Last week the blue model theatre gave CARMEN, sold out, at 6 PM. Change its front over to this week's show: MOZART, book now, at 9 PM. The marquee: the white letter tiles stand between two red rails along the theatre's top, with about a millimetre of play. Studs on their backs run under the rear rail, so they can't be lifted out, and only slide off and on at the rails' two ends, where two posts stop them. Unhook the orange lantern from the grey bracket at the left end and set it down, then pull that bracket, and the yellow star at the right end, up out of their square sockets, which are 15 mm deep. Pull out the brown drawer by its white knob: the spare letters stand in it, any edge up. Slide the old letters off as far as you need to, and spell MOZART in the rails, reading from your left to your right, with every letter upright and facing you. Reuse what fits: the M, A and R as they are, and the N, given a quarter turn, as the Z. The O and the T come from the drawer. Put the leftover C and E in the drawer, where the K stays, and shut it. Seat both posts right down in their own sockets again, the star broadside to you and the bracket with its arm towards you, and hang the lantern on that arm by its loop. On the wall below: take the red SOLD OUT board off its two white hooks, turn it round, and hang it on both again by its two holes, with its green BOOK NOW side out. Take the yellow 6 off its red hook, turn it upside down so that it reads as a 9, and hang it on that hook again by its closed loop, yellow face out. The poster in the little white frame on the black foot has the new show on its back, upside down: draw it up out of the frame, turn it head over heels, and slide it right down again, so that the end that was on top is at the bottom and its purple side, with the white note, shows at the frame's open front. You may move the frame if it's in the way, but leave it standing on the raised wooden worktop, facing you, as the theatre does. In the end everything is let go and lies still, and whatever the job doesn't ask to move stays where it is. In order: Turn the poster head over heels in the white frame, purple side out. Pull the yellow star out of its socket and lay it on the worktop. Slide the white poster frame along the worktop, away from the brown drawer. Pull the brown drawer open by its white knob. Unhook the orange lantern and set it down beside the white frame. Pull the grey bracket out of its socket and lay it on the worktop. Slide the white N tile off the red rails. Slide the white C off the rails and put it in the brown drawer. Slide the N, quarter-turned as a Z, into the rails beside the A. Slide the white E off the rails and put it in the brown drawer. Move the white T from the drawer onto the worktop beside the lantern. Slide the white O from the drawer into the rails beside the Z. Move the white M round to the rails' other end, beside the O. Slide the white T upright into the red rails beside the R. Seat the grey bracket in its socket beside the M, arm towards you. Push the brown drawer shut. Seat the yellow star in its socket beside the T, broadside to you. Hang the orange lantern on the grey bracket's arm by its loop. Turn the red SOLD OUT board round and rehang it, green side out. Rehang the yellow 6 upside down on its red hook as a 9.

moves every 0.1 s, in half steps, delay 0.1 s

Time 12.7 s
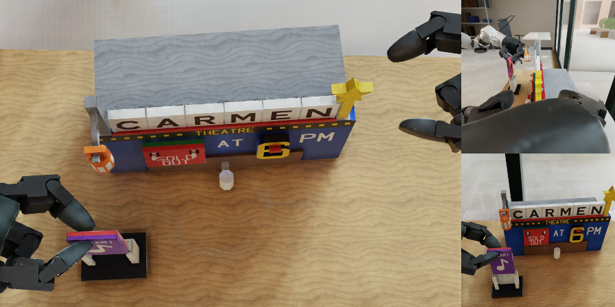C572 R542652315401509493493501600059e559646254 L469665283591541502497503600008e423660229

L491500505
L491500505
L491500505
L493498505
L495498504
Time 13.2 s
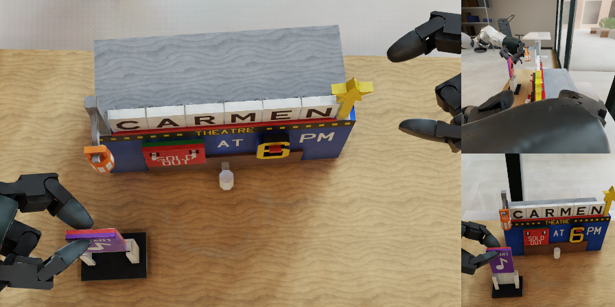C572 R542652315401509493493501600060e559646254 L468665283591541503496501600008e423660228

L497498503
hold
hold
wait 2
L503502501497498499496
L507506502495498498496
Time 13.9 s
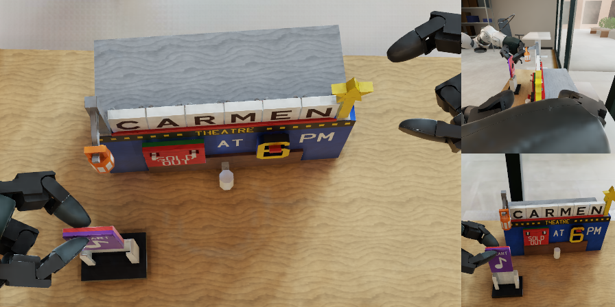C572 R542652315401509493493501600060e559646254 L468665284591541504496501600008e423660228

L506514500
L506520498
L503520497
L504518499
L502518499
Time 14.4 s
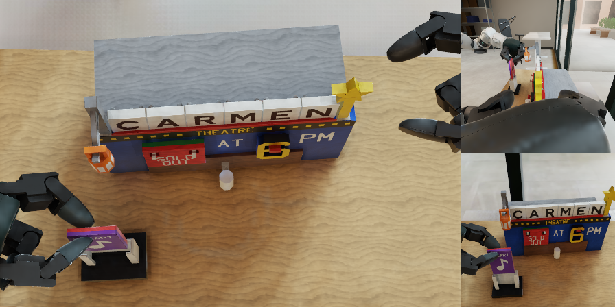C572 R542652315401509493493501600060e559646254 L468667284591541504494502600008e424661229

L504518499
L502512499
L502508499
L502506499
L502506499
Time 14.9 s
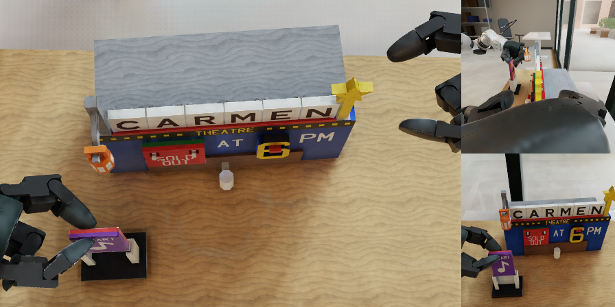C572 R542652315401509493493501600060e559646254 L469669284591541504495502600008e424662228

L501506497
L501506497
hold
hold
hold
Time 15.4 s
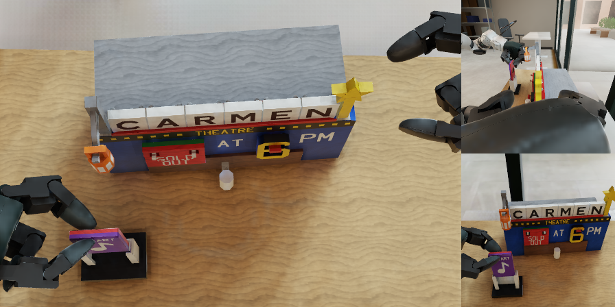C572 R542652315401509493493501600060e559646254 L469670284591541504494503600008e424662228

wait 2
R485502499501500502468 L500520500
R471504498501500502468 L500542500
R458504497501500502476 L499552503
R454502496501498502489 L499548503
R451502495 L499536503
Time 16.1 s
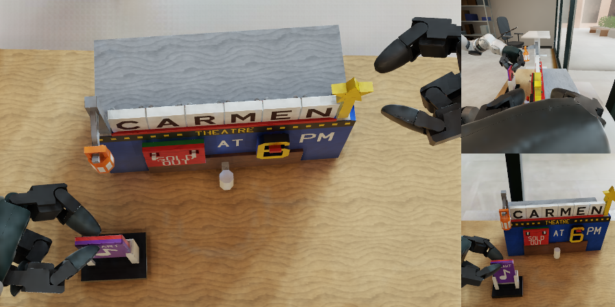C572 R537653315401510493493501600033e560648253 L469676284591541504494504600008e424664226

R451502495 L501528502
R469502497 L501516502
R484500498 L500508500
L498504501
L498504501
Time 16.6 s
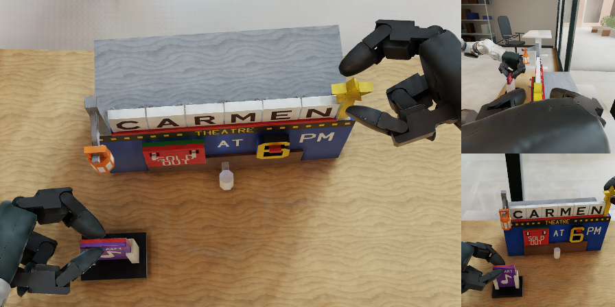C572 R530653315401511493492500600032e559651253 L469680284591540504495502600008e425666224

L498504501
L498504501
hold
hold
hold
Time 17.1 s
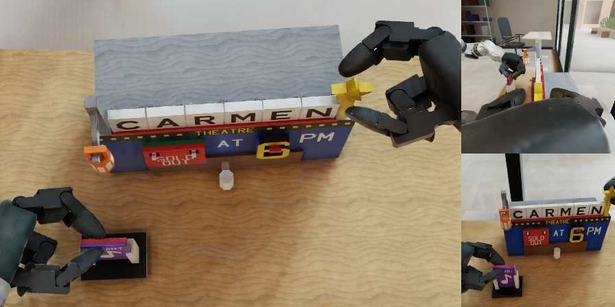C572 R530653315401509493493500600032e559651252 L469680284591540504495502600008e425666224

hold
R500500500498500501470 L497502499499500503534
R500500500500500500470 L497504499499500503534
R500500500500500500479 L484510498499500513527
R500500500500500500494 L473510497502502523517
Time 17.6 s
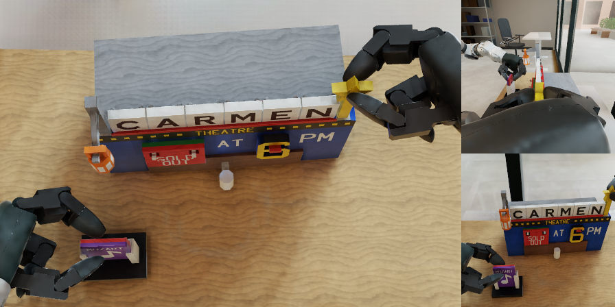C572 R530653315401509493493501600009e559651252 L468681284591542504495503600022e425666224

R500500500500500500495 L473522497503502529511
R500500500500500500495 L485528499504504528508
L496520500503504518507
L498508501504502509506
L499498503503500503505
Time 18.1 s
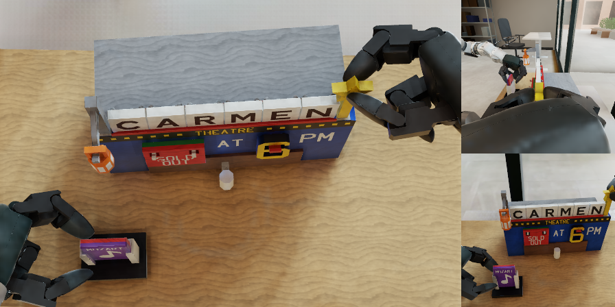C572 R530653315401509493493501600009e559651252 L464686283582557503496502600032e424664224

L501496502
L500496500
L500496500
L502496499
L503496501
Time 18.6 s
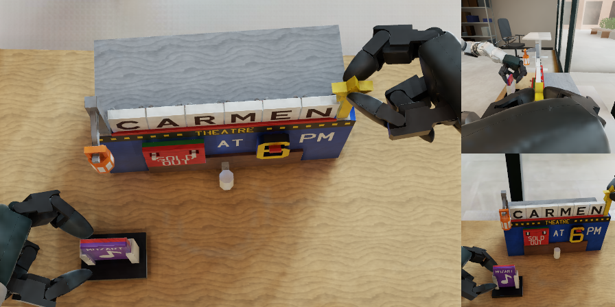C572 R530653315401509493493501600009e559651252 L464686283582558503495501600032e424664224

hold
hold
hold
hold
L498498501500500500477
L498498501500500500477
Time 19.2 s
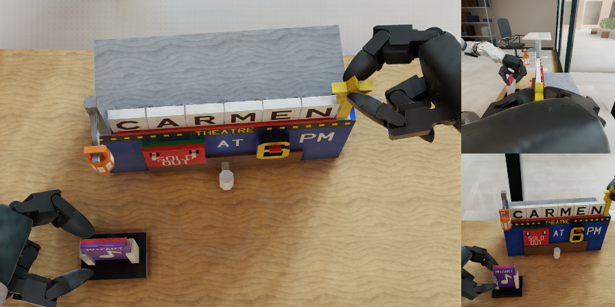C572 R530653315401509493493501600009e559651252 L464686283582558503496501600032e424664224

L500500500500500500482
L500500500499500498492
hold
hold
L489492500
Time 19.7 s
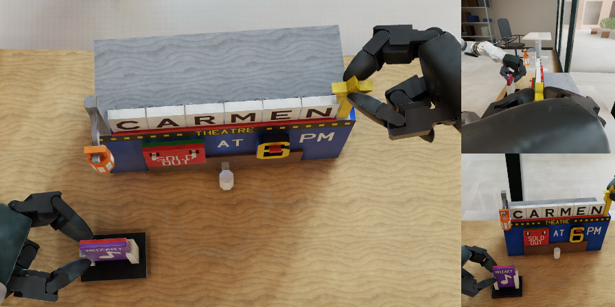C572 R530653315401509493493501600009e559651252 L464686284582558503496501600017e423663224

L477482500500500500507
L436482506
L403484510504498499500
L375484514506498498500
L363480518508498499500
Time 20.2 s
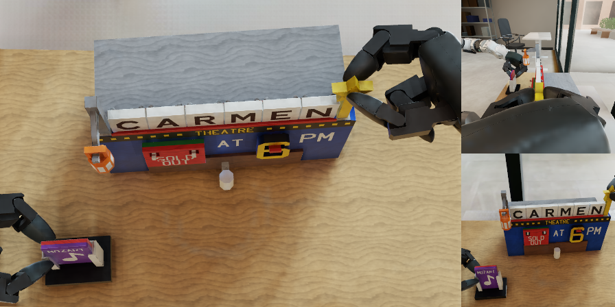C572 R530653315401509493493501600009e559651252 L452685283582558502494504600017e421660221

L394482515506498500500
L431486510506498500500
L468496506
L479504508507500502500
L491504505
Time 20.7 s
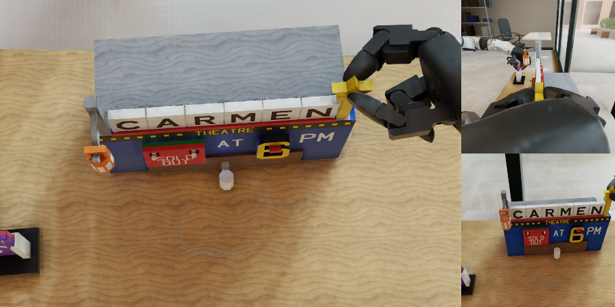C572 R530653315401509493493501600009e559651252 L435685285582557505492503600017e420658219

L497500503
L499496503
hold
hold
hold
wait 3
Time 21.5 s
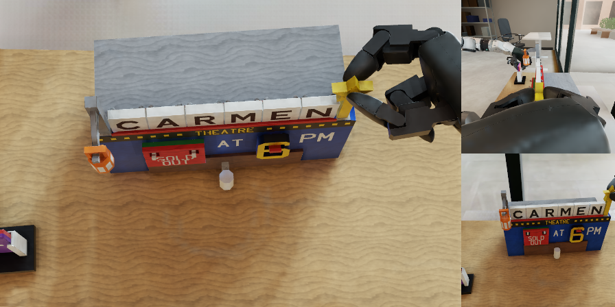C572 R530653315401509493493501600009e559651252 L434686285581558505493501600017e421658220

R500486500 L500498500500500500525
R500472500 L500498500500500500525
R504460499 L478484498500500500518
R506456500 L455470496497500499512
R524462501503500490495 L455456496507504506509
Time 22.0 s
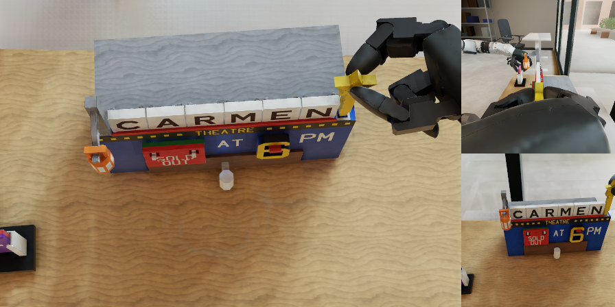C572 R530649315401509493493501600009e560648253 L432684286581558505493500600029e420657220

R540470504505502481495 L471454496513510510507
R550500507509504456495 L513454495528526528506
R544524509512502436495 L542456497539536541505
R543562511513500418495 L573462493554548552500
R544586513512498410495 L586466495561552553500
